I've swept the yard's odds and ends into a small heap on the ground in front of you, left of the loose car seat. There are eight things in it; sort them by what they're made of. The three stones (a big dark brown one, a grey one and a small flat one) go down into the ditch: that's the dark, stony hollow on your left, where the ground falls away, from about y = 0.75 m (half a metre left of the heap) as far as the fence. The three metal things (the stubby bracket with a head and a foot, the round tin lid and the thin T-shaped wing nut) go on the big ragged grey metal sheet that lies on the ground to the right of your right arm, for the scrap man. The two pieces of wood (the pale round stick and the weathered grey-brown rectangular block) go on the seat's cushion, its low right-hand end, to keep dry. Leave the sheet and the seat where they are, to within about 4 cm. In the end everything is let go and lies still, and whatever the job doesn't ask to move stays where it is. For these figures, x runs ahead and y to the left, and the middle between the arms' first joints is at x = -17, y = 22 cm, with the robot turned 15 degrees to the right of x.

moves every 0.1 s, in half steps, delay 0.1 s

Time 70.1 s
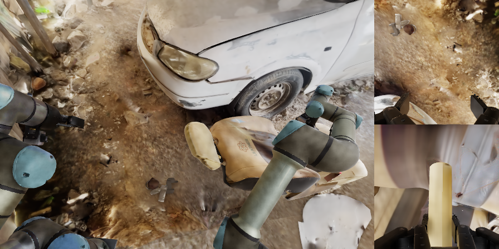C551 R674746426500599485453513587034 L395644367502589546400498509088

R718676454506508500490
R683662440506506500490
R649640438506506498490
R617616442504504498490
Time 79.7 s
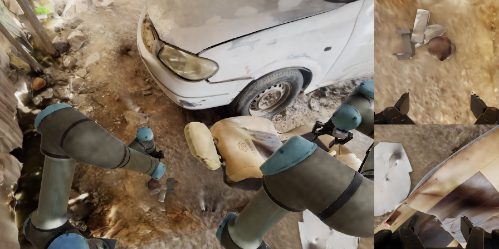C551 R653690375500600500414500551064 L448779399497600507400497495088

L492642432488496507500
L489612441490496505500
L489580452494498504500
L492548468
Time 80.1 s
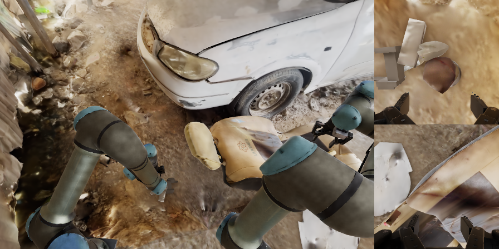C551 R653690375500600500414500551064 L447803387494600501400494493088

L497522486
L498506496
hold
hold
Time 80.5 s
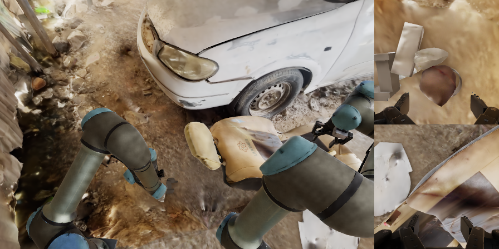C551 R653690375500600500414500551064 L446807384493600500401493493088

hold
L500512500
L498524498
L498534500
L498530498
L498528500
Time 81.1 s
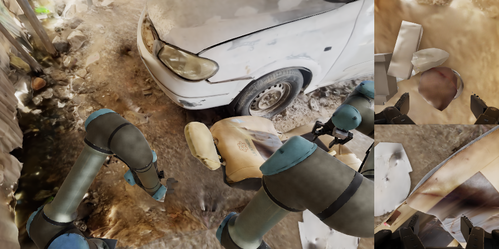C551 R653690375500600500414500551064 L446811384493600500401493493088

L498524500
L498520500
L498518500
L498516500
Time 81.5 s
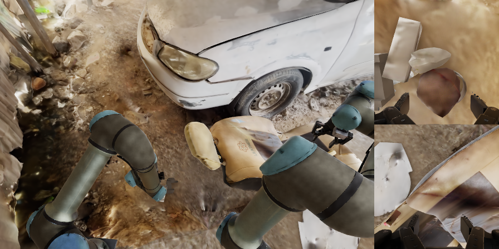C551 R653690375500600500414500551064 L445815384493600500401493493088

L498518500
L498516500
L498514500
L500512500
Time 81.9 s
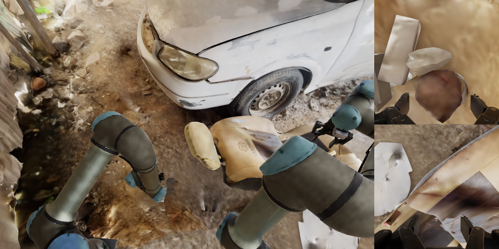C551 R653690375500600500414500551064 L445818384493600500401493493088

L498510500
L498510500
L500510500
L500510500
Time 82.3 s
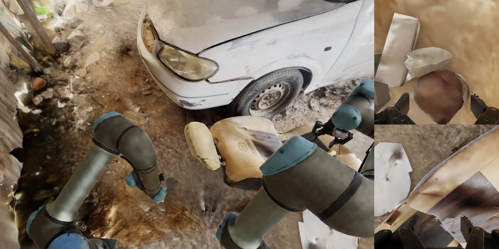C551 R653690375500600500414500551064 L445820384493600500401493493088

L500508500
L500506500
L500506500
L500506500
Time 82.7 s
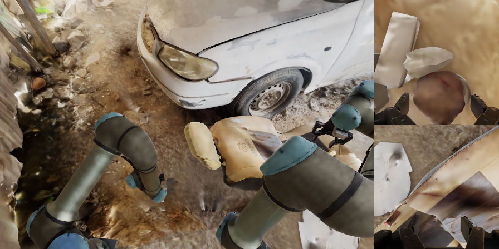C551 R653690375500600500414500551064 L445821384493600500401493493088

L500506500
L500506500
L500508500
L498508500
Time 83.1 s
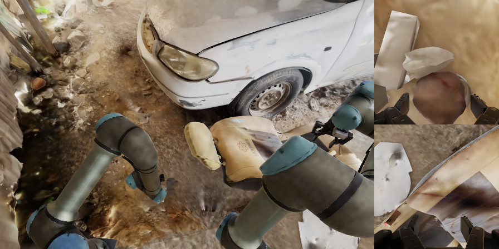C551 R653690375500600500414500551064 L445822384493600500401493493088

L498506500
L500506500
L500506502
L500506502
